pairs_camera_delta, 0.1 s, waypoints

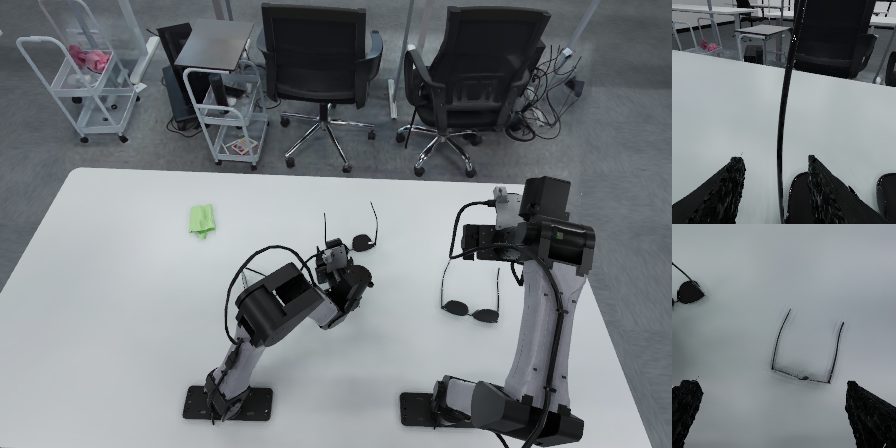R 310 42 734, 0 7 100, 100 4 0, 94. L -29 67 998, -32 -70 64, 95 -28 17, 41. Camera 936, 2 -54 -84

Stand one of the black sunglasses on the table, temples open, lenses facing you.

L: position x=+1 y=+0 z=+0 rotation rx=-0.1 ry=-0.2 rz=+0.4 grip=-7
